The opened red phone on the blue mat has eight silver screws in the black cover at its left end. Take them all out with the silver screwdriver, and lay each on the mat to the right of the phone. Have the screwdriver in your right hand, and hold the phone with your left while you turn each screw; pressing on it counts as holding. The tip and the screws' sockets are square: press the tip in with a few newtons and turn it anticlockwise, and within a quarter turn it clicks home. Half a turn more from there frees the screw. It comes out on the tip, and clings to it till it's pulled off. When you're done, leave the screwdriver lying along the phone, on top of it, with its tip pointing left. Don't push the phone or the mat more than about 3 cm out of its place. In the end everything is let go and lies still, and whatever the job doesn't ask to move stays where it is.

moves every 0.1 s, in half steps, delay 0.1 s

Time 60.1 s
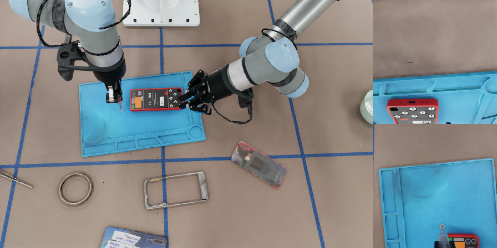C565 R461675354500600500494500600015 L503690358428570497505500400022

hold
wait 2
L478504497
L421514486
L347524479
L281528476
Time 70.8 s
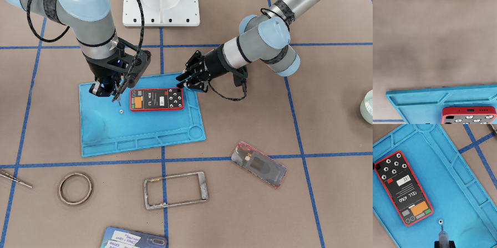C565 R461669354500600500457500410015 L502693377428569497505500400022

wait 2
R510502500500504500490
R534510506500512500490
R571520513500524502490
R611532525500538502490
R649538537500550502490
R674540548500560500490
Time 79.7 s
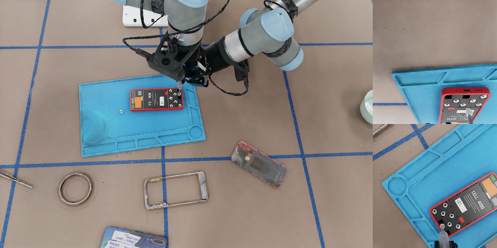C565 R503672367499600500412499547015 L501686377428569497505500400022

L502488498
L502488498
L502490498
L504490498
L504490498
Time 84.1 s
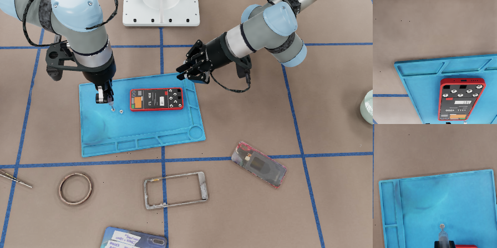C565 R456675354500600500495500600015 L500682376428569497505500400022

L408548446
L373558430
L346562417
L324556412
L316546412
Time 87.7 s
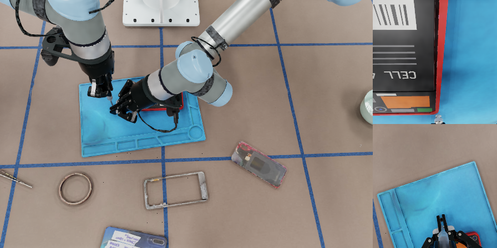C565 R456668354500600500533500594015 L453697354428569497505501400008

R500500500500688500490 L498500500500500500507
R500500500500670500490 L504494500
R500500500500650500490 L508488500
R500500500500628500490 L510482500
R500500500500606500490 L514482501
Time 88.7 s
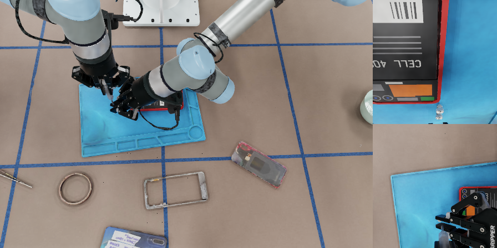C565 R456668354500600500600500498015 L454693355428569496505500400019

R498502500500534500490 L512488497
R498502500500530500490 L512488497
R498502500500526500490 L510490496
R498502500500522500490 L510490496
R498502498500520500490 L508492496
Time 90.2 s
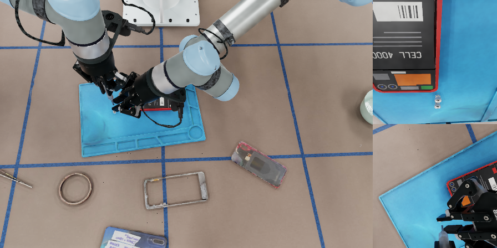C565 R456668354500600500593500464015 L456689355428569497505500400022

R500504500500600500490 L506496498
R500504500500640500490 L506498496
R500504500500666500490 L506500496
R500504500500680500490 L506500496
R498502500500688500490 L504500498
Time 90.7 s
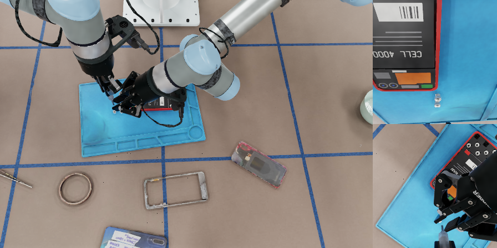C565 R456668354500600500549500413015 L457689354428569497505500400022

R498502500500694500490
R498502500500700500490
R498504498500660500490
R498504498500618500490
R498504498500578500490
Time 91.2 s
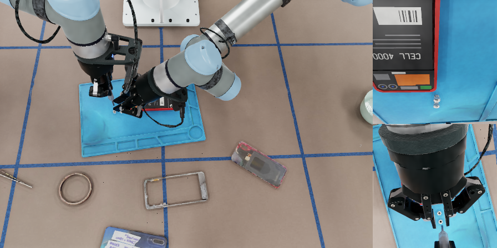C565 R456668354500600500469500405015 L457689354428569497505500400022

R496504500500544500490
R496504500500522500490
R496504500500510500490
R496504500
hold
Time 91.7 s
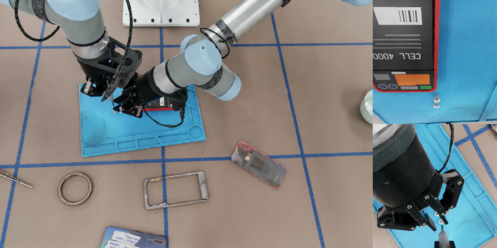C565 R456668354500600501455500411015 L457689354428569497505500400022

hold
L520506509
L571520529
L639534560
L706540593
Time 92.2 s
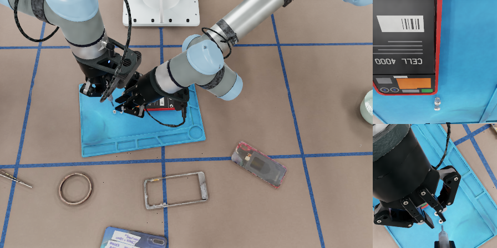C565 R456669354500600501456500410015 L462690356428569496505500400022

L747532617
L702520597
L692504597
L651496579
L606494557
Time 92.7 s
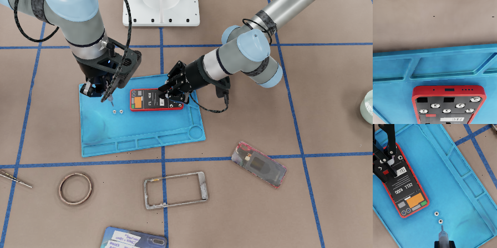C565 R456669354500600501457500410015 L495694371428569497505501400022

L566494537
L535496520
L518496511
L506498504
hold
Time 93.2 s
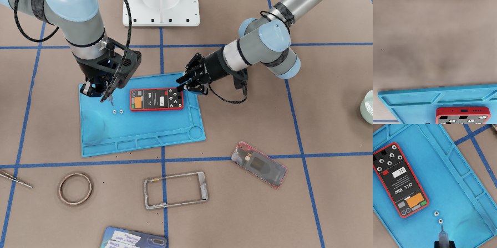C565 R456669354500600501456500410015 L502693375428569497505500400022

L494500498
L494500496
L494502496
L494502496
L496502498
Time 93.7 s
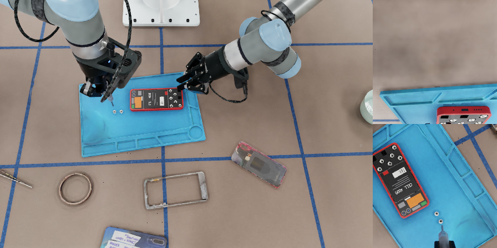C565 R456669354500600501456500410015 L501693375428569497505500400022

hold
hold
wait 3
R512502499500504500490
R540510500500512500490
R580522502500524500490
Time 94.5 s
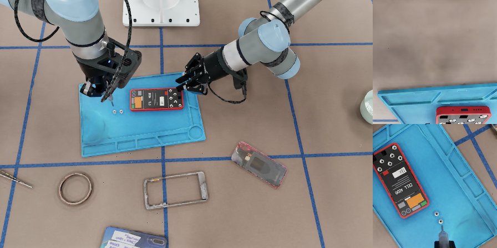C565 R456669354500600500456500410015 L501693375428569497505500400022

R628534508500538500490
R669540516500550500490
R699540525500560500490
R713536533500564500490
R710530541500564500490
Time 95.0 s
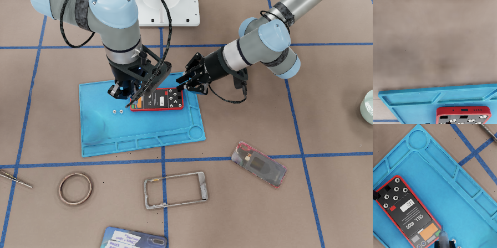C565 R478674355500600500436500423015 L501693375428569497505500400022

R688522542500556500490
R647514537500544500490
R599508526500528500490
R557504519500516500490
R532504511500508500490
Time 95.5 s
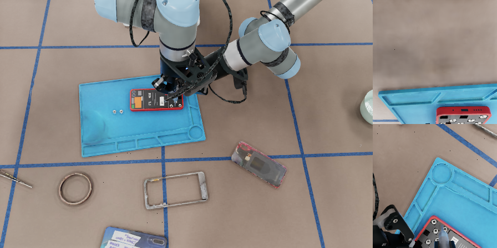C565 R501676360500600500419500441015 L501693375428569497505500400022

R516502507
R508502504
R504502504
R502502504
hold
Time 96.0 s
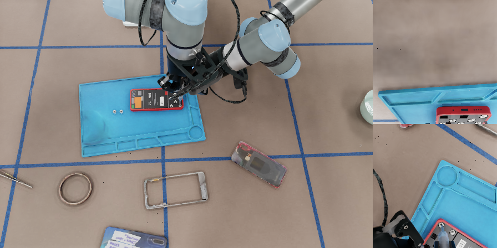C565 R503677360500600500418500442015 L501693375428569497505500400022

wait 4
L500502500
R498502500 L500506500
R498502500 L500508500
R498504500 L500508500
R498506500 L500508500
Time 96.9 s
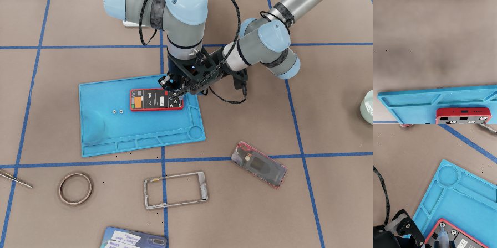C565 R503677361500600500419500442015 L501694375428569497505500400022

R500506500 L500508500
R500504500 L500506500
R500506500 L500504500
R498508500 L500504500
R498510500
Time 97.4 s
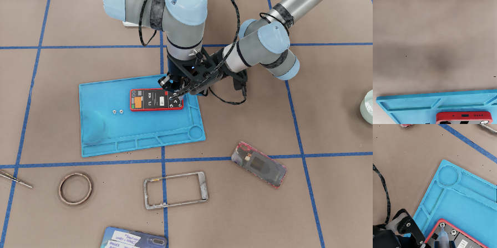C565 R503677361500600500419500442015 L501695375428569497505500400022

R498510500 L500504500
R498510500500494500490
R498508500500490500490 L500504500
R498506502500486500490
R498506502500484500490
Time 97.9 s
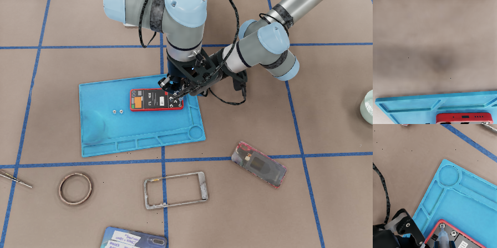C565 R503678361500600500420500440015 L501695375428569496505500400022

R498506500500482500490
R500504500500480500490
R500504500500484500490
R500504500500490500490
R500502500500494500490
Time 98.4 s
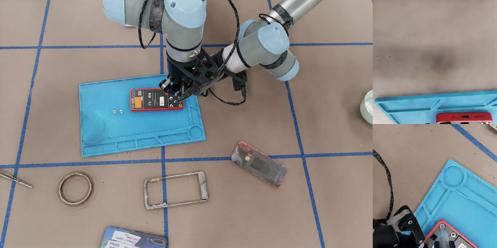C565 R503679361500600500426500433015 L501695375428569496505500400022

hold
hold
hold
hold
hold
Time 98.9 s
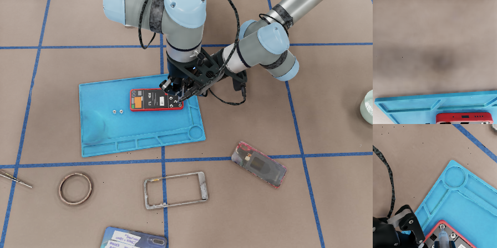C565 R503679361500600500427500432015 L501695375428569496505500400022

R498502500500468502490
R498502500500434502490
R496502500500402502490
R496502500500382502490
R496500498500372500490
R496500498500366500490
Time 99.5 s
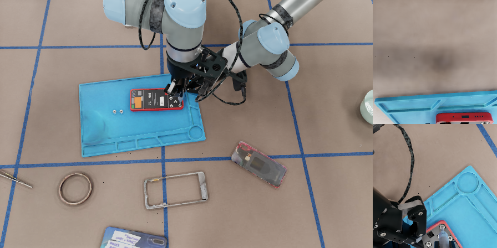C565 R503679360500600500461500408015 L501695375428569496505500400022

R494500498502364500490
R494500498502362502490
R494500496500352502490
R496500496500340502490
R496500496500330502490
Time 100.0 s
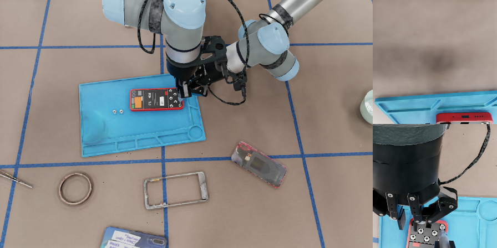C565 R503679360500600500534500406015 L501695375428569496505500400022

R498500496500324502490
R498500494500320500490
R498500494500316500490
R500500496500312500490
R500500496500308500490
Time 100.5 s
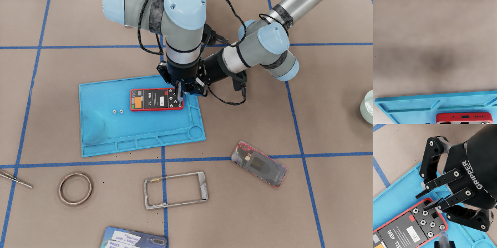C565 R503679360500600500595500467015 L501695375428569496505500400022

R500500496500304500490
R502500496500300502490
R502500498500296502490
R502500498500294502490
R502500498500318502490
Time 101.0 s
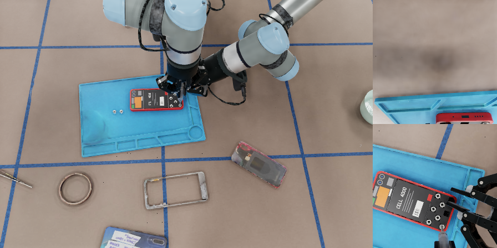C565 R503679360500600500580500561015 L501695375428569496505500400022

R504500500500342500490
R504498500500346500490
R502498500500352500490
R502498502500352500490
R502498502500354500490
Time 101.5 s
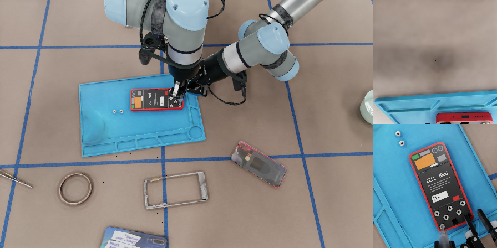C565 R504678360500600501518499598015 L501695375428569496505500400022

R502498502498352500490
R502496502498352500490
R502496502498352500490
R502496502500352500490
R500494502500372500490
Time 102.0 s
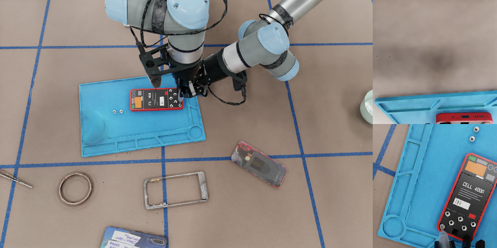C565 R504678360500600500444500583015 L501695375428569496505500400022

R500490502500390500490
R500470502500426500490 L502470502
R500450502500454500490 L502436502
R500454500500476500490 L502436502
R500462498500488500490 L502446498
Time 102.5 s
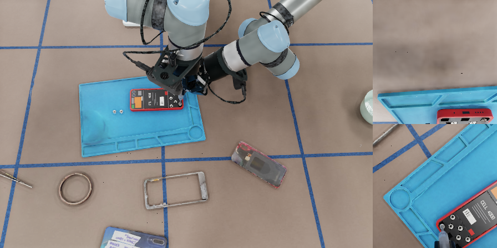C565 R503675361500600500413499550015 L501691375428569497505500400022

R502472496 L502466498
R502482496 L502482498
R502488496 L502490498
R502490496 L504494498
R502492498 L504496498
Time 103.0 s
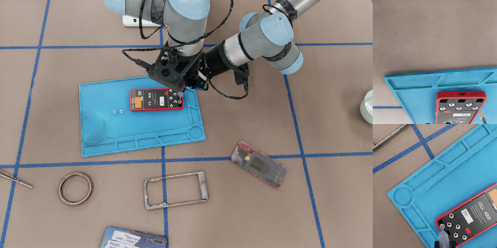C565 R503673360500600500412499547015 L501687375428569497505500400022

R502496498
hold
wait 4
R496504500500504500490
R484506499500512500490
R464510498500524500490
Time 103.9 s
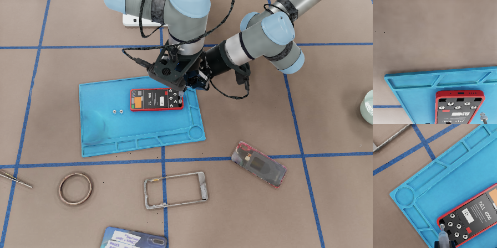C565 R504672360500600500412500548015 L502687375428569497505500400022

R438514495500540500490
R416518494500554500490
R396520495500568500490
R380520497500578500490
R368518498500586500490
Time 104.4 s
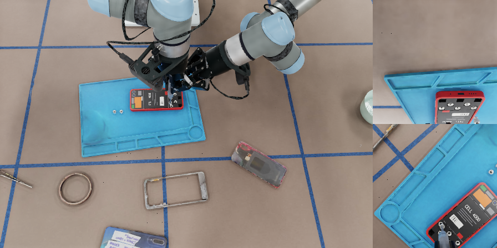C565 R493674359500600500428500569015 L502687375428569497505500400022

R360514500500590500490
R360510502500592500490
R364506504500590500490
R372502506500584500490
R386500507500574500490
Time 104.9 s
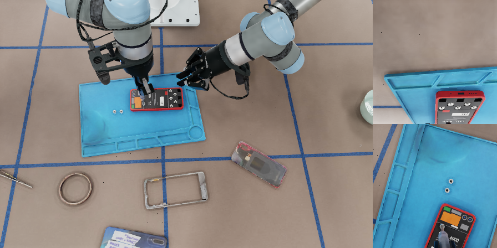C565 R473676359500600500467500594015 L502687375428569497505500400022

R406498508500562500490
R430498507500546500490
R454498506500530500490
R472500503500518500490
R484500501500508500490
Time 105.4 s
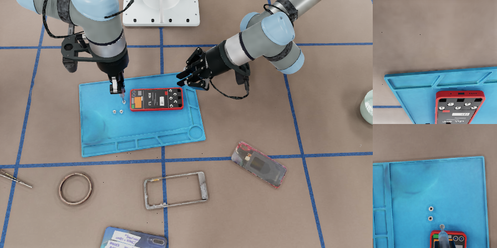C565 R462675360500600500493500600015 L502687375428569497505500400022

R490500502
R494500502
R496500502
L480508493
L433522473
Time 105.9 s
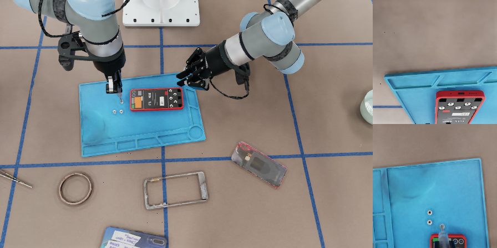C565 R461675360500600500494500600015 L501687375428569497505500400022

L368540448
L303548427
L257542417
L301528435
L306514443
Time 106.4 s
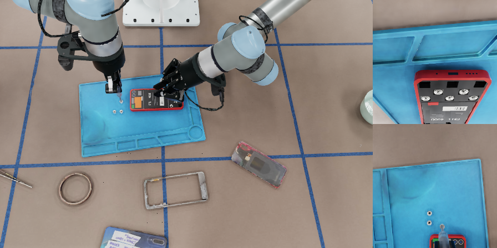C565 R460675361500600500494500600015 L477693366428569497505500400022

L348504459
L391500473
L431498483
L462498490
L482500495
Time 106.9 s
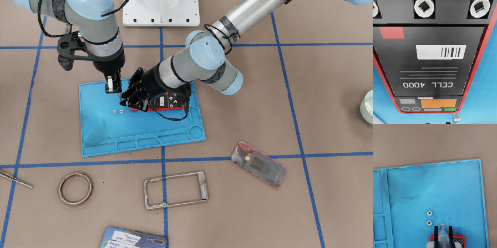C565 R460675361500600500494500600015 L459694361428569497505501400022

L492500498
L496500500
hold
hold
hold
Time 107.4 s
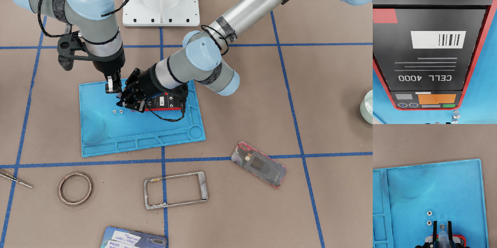C565 R461675361500600500494500600015 L458694361428569497505500400022

L500500500500500500478
L502500500500500500478
L502500500500500500478
hold
L502500500500500500487
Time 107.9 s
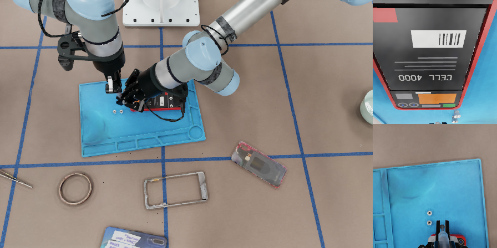C565 R461675361500600500494500600015 L458694361428569497505500400008

L502500500500500500492
R500488500 L502504500500500500492
R500476498 L500506500500500500492
R500466498 L500508500
R500458498 L502512500
R500456498 L500510500
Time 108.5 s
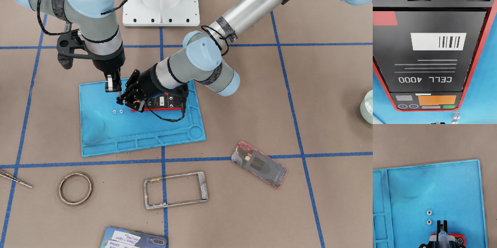C565 R461673361500600500494500600015 L458694361428569497505500400008

R500464498 L498508500
R500474500 L496512500
R500484500 L496516500
R500490500500548500490 L496514500
R500494498500594500490 L498512500
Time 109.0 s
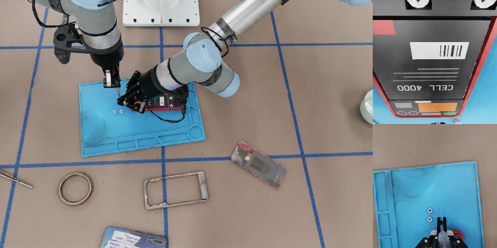C565 R460669361500600500495500600015 L458696361428569497505500400008

R500496498500638500490 L498506500500500500514
R500496498500666500490 L498504500500500500507
R500496498500680500490 L498502500500500500507
R500496498500688500490 L496500500500500500507
R500498498500668500490 L500494500
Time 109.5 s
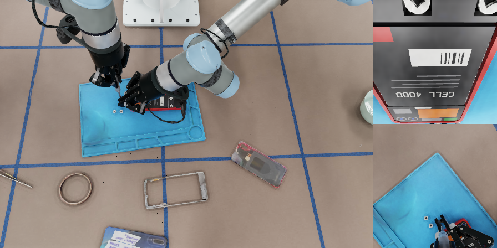C565 R461669361500600500571500570015 L458697361428569497505500400017

R500498498500646500490 L504488500
R500498498500620500490 L506484500
R500498498500596500490 L510484500
R500498498500578500490 L514484499
R500498498500564500490 L514486497
